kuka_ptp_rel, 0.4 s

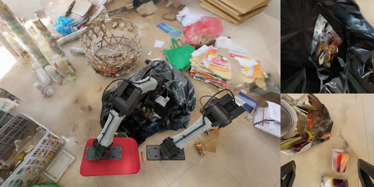R joints -60 134 70 3 -2 0, 244 -587 152, 27 -41 -87, -86 -51 -3, 92. L joints -40 134 98 -57 6 78, 314 -118 219, -10 -5 -99, -88 47 6, 60. Camera -110 -32 1089, 51 0 -86, -1 -100 0

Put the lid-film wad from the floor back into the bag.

R: PTP_REL {A1 2.66, A2 2.18, A3 2.68, A4 0.28, A5 -0.25, A6 1.37}
R: GRIP(97.9)
L: PTP_REL {A1 4.03, A2 -7.38, A3 -3.72, A4 -2.21, A5 2.86, A6 -0.82}
L: GRIP(60.0)
